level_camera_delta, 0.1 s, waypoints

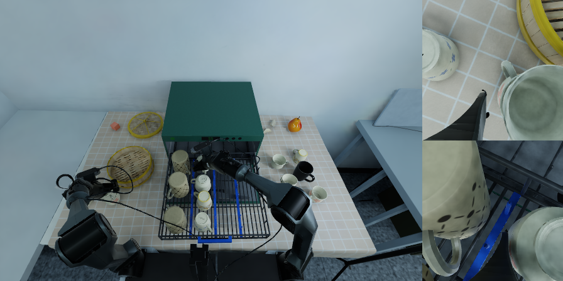R -23 748 467, -31 81 49, 85 1 52, 64. L -448 800 347, -10 92 38, 91 -7 40, 93. Camera 897, 1 78 62, 100 -2 0

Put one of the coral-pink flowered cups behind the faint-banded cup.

R500501499499500500513 L500500501499500499465
